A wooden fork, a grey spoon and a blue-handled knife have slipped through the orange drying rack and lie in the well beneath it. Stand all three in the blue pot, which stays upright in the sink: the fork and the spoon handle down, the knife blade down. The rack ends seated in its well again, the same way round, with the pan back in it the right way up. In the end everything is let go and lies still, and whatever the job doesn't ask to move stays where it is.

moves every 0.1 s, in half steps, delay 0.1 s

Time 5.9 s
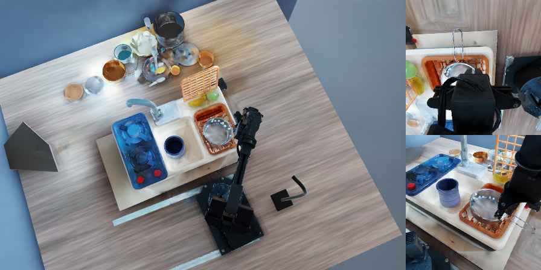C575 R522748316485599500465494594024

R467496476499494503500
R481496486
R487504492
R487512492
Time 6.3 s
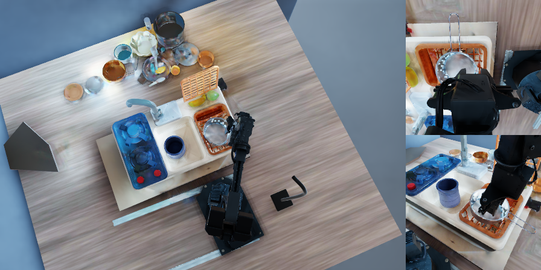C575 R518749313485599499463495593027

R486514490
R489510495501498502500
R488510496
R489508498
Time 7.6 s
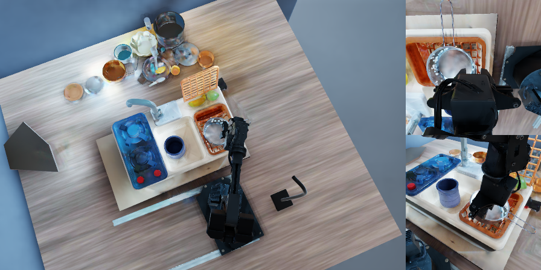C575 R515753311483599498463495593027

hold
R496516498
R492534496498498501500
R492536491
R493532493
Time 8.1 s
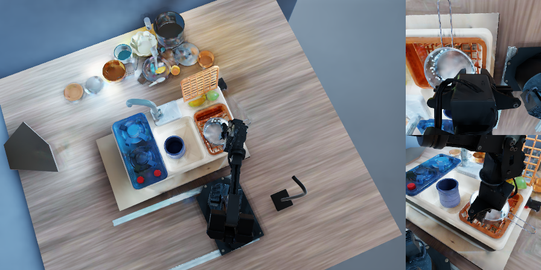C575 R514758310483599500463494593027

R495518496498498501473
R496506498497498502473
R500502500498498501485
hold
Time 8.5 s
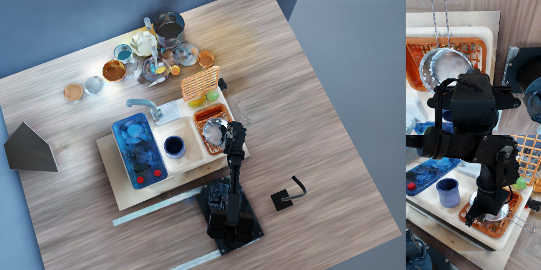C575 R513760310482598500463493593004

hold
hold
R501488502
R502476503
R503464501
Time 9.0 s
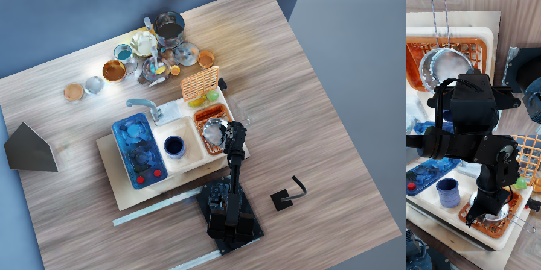C575 R513759309482598498462495592003

R507454503
R508448504
R507448503
R504466502
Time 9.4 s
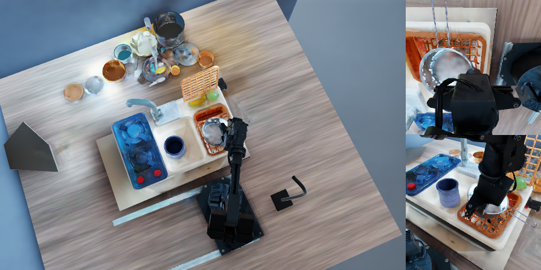C575 R513751309481598495459497591003

R504484502
R503492501
R503492501
R503492501
R503492501
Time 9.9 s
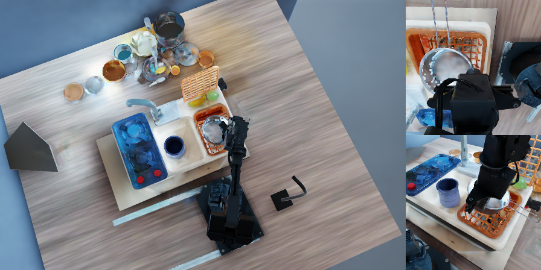C575 R513750309481598496459496591003

R503494501
hold
hold
hold
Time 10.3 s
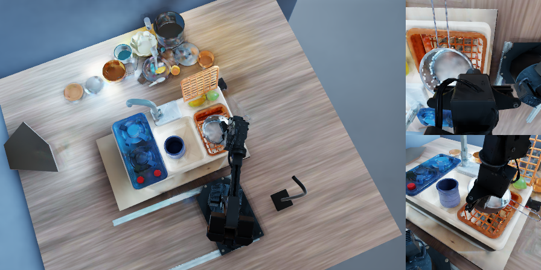C575 R513749310481598496459495591003

hold
R524494515501502497497
R551488529504502495497
R557486534504500495497
R555500535501500494497
R557506541504500492497
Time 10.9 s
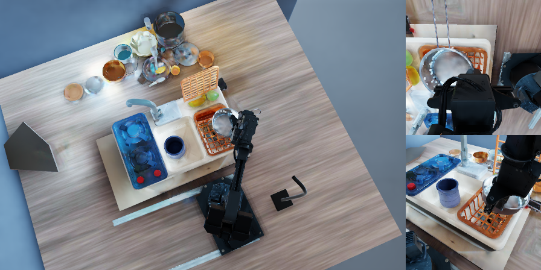C575 R523746315485599500460494591003

R562508545504500492497
R537508530
R537510530504500495497
R549512541506498491497
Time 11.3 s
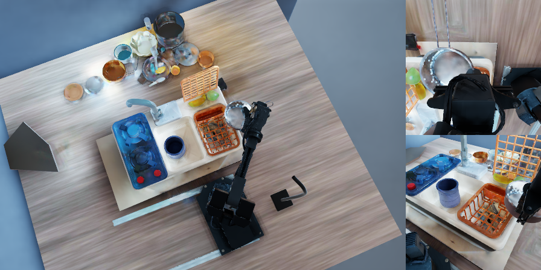C575 R532746322489599502460494591003

R557512549506500491497
R547520553504500492497
R542526559504500492497
R536530560504498495497
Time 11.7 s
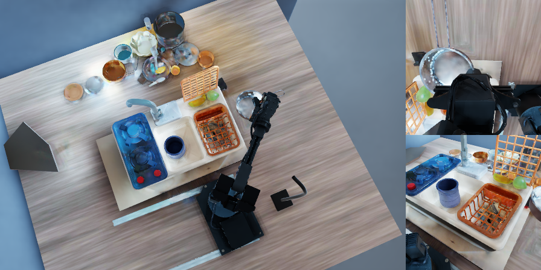C575 R541749333496600506460493591003

R520536562
R505540564501498497497
R497542564
R498528540
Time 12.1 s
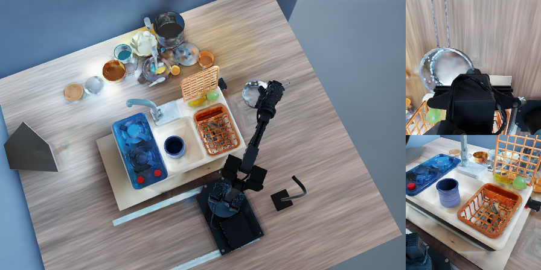C575 R546755344498600507461493592003

R491530540
R490538553
R487542564
R484552559
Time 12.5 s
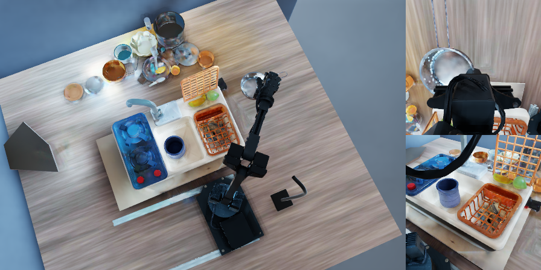C575 R544761354498600507461493592003

R486552558
R488550554
R488558544
R491562533
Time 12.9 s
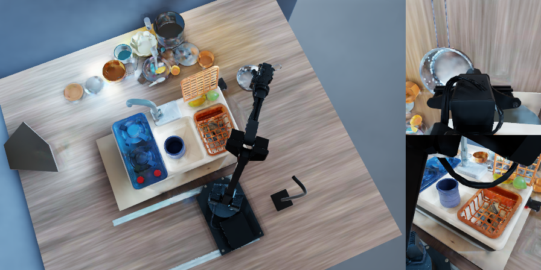C575 R542771364498600507460492591003

R492558524
R496534515
R496530505
R496534501
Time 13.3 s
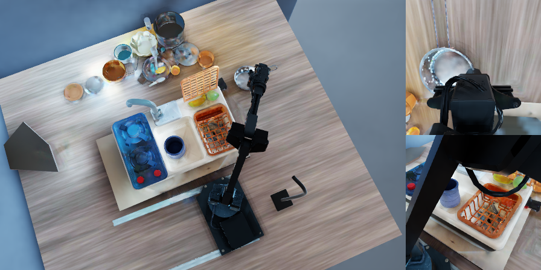C575 R542779367498600507460493592003

R496534498
R496528498
R494528494
R494526494
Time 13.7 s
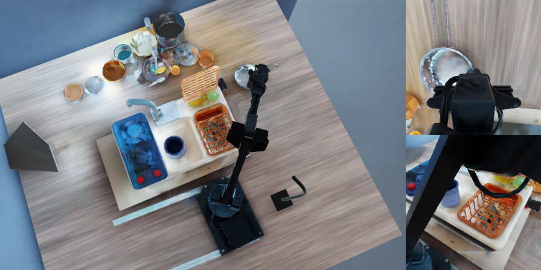C575 R542781368499600510461491591003

R495524496
R496524498
R495526496
R496518498
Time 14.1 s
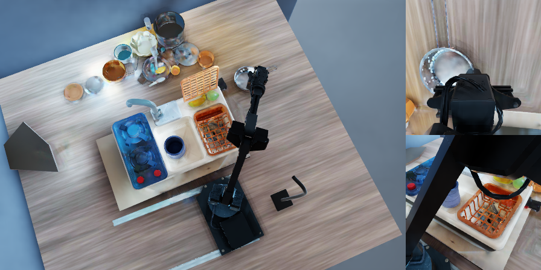C575 R542784368499600510461491591003

R496512498
R496510498
R496508498
R496508498
R496508498
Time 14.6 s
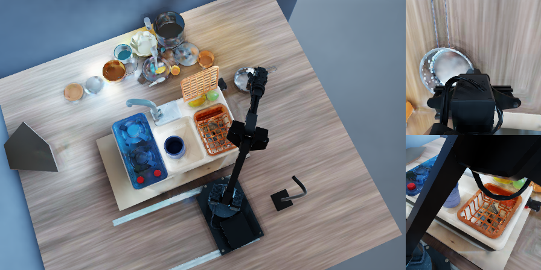C575 R542785367499600509461491591003

R497506499
R497506499
hold
hold
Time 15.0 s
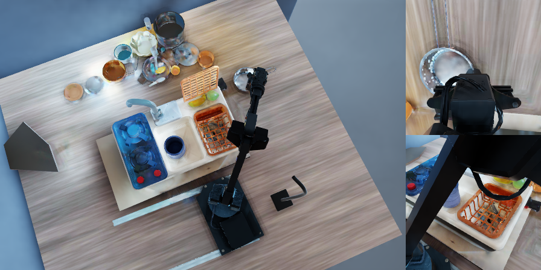C575 R541786368499600510460491591003

hold
R500502500502500499525
R500502500502500499525
R502500499500500500518
hold
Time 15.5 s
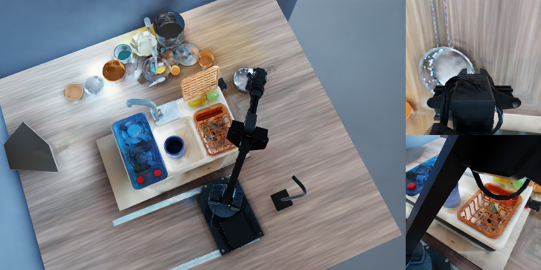C575 R541786368499599510460490591027

hold
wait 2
R501472502
R502444503
R502430503
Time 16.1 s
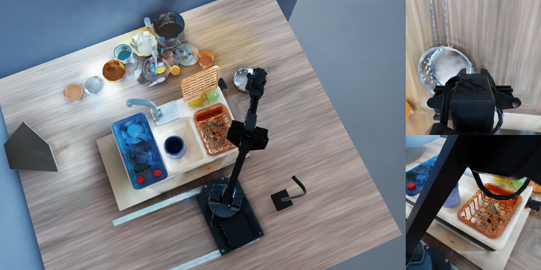C575 R541785366498600506460493591027

R503420508
R493414486
R480412460499502498500
R469414439
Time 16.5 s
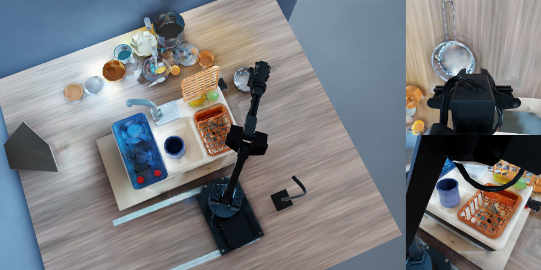C575 R540767364499600509461491592027

R456432424496502498500
R458448427494502499500
R459458439
R462466444497502499500
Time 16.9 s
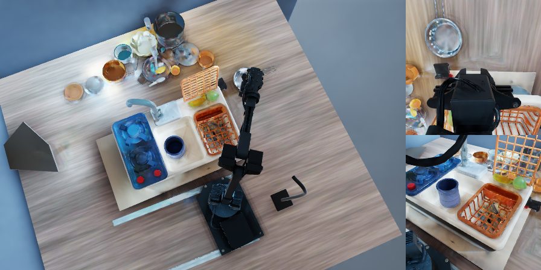C575 R532757350499600507462494592027

R454474446
R448480451497500499500
R444484453
R440492461
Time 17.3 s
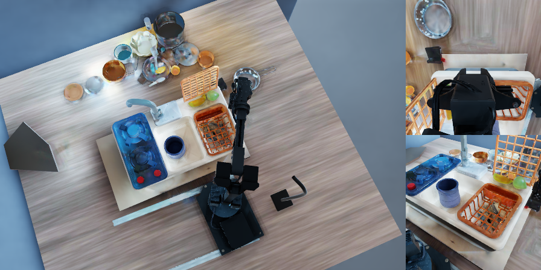C575 R521753341499600505463495593027

R437498467
R443500473
R462500482
R472508487
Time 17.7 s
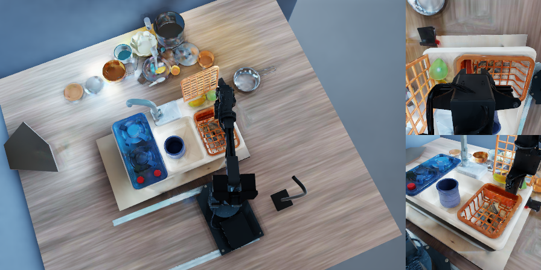C575 R510753335499600503462497592027

R478516488
R479516490
R483512492
R486508493
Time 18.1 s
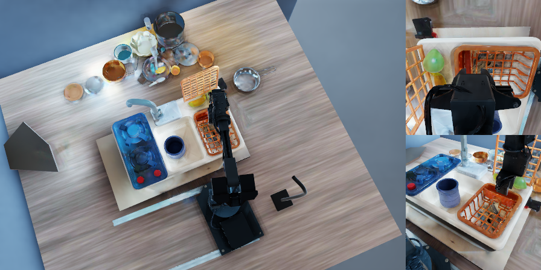C575 R506756333499600503462497593027

R489506495
R491506497
R489508495
R487508494
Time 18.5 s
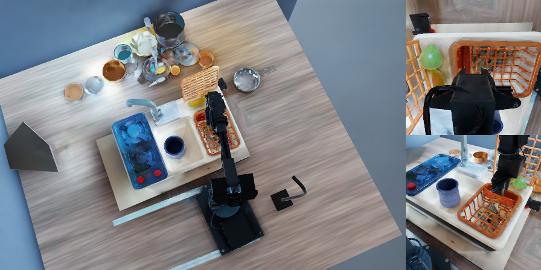C575 R504758332500600503462497592027

R491506497
R494500499
R500498500
hold
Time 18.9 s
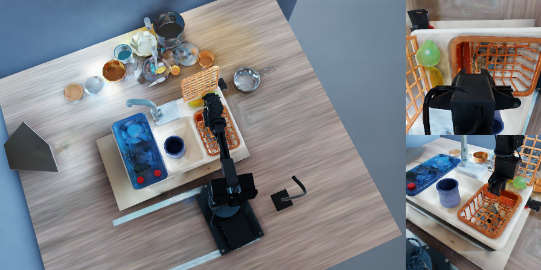C575 R503759332500600503462497592027

hold
R497508499503504501500
R496518498504506499500
R499532496
R502542499
R504540499
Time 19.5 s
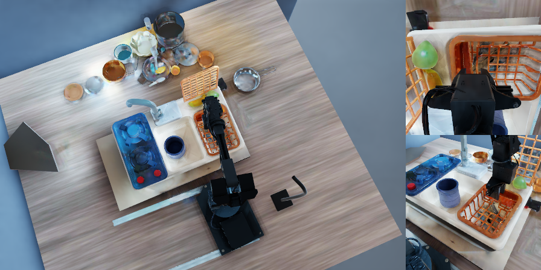C575 R503763332499600507464493593027

R509532499
R506518498497500499473
R502508499497500499473
R502504499500500500486
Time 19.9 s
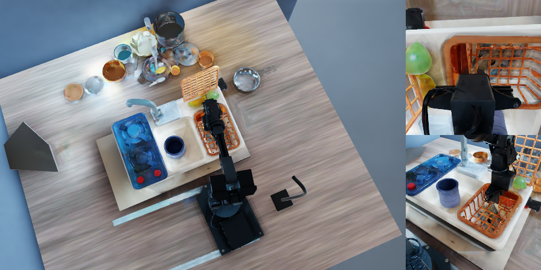C575 R502767332500600506464494593014

R502504499500500500487
R501504502497498499488
R501502502500498500488
R501486504
R500470507
R494432506
R491398501
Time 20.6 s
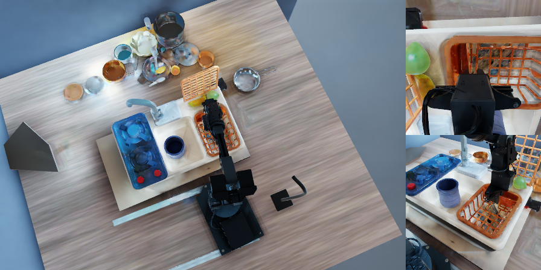C575 R503764331501600502464499593013

R522398519
R554416531
R566454533501500502490
R569484535
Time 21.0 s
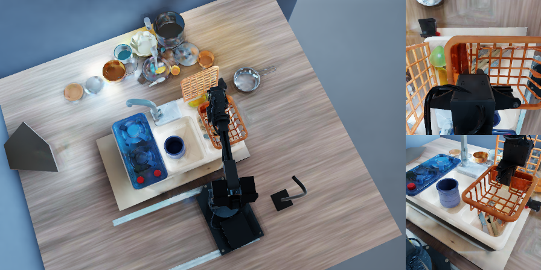C575 R511748336501600506462495592013

R563496533498500501490
R563498533
R564494531501500502490
R564496531
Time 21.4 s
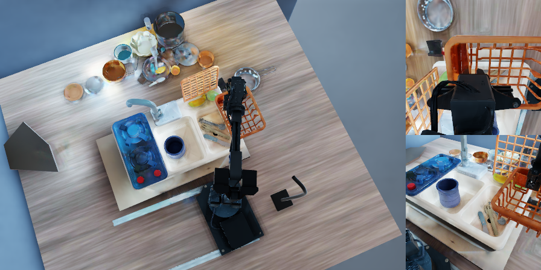C575 R524748343501600505460496592013

R562508531
R560520532499500503490
R557526531
R536542517
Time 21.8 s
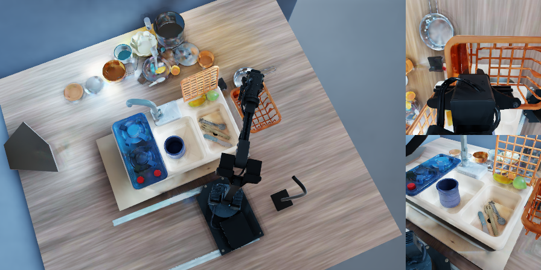C575 R536752348501600503460498591013

R513558506
R502566496
R500550493
R499550496
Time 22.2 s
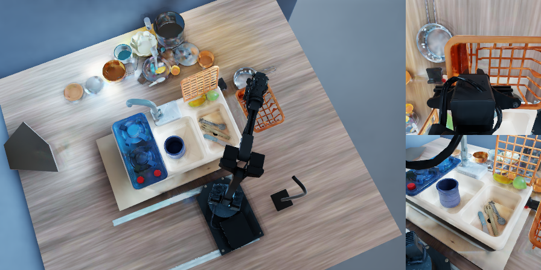C575 R538763350501600505460496591013

R502560499
R499562498
R499544496
R501532497
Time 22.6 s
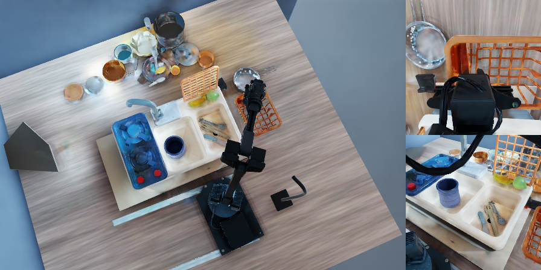C575 R538775350501600505460496591013

R500530500
R500528500
R501526497
R502520499
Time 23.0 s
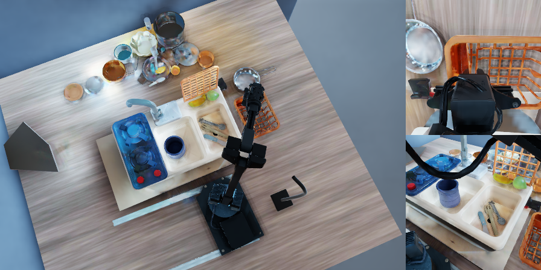C575 R538780350501600506460495591013

R500516500
R500514500
R500514500
R501512502
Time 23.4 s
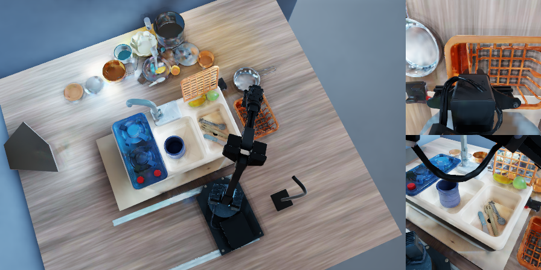C575 R538784350501600506460495591013

R500512500
R500506500
hold
hold
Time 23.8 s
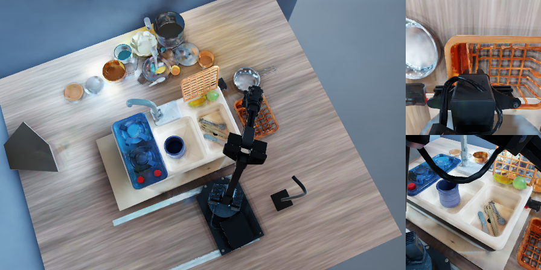C575 R538785350501600506460495591013

hold
hold
hold
R500500500500498500514
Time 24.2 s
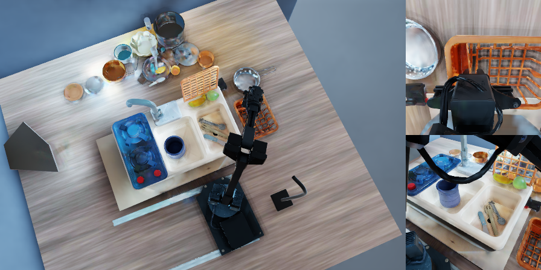C575 R538785350501600506460495591013

R500500500500498500514
R500500500500500500511
hold
hold
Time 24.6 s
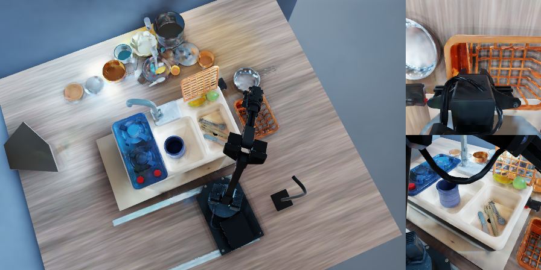C575 R538785350500600506459495591025

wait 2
R497450507
R493400514
R491376511
R492366510506504498500
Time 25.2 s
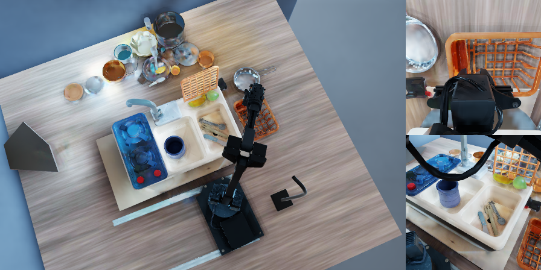C575 R538773349499600502460498591025

R477404477502520499500
R460436455502530499500
R452462446499532498500
R451486441496534501500
